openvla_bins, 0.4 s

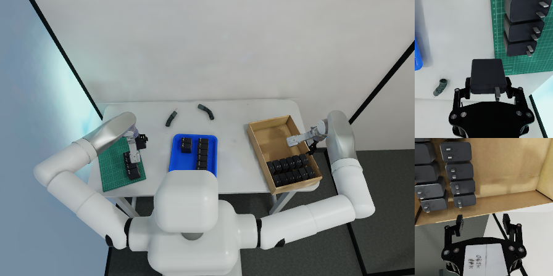R 478 35 1217, -2 34 94, -23 -92 33, 69. L -348 19 1267, -5 29 95, -98 16 -10, 56. Camera 1218, 0 -53 -85

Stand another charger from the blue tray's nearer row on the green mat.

128 128 128 128 128 128 254 96 125 130 127 123 120 154
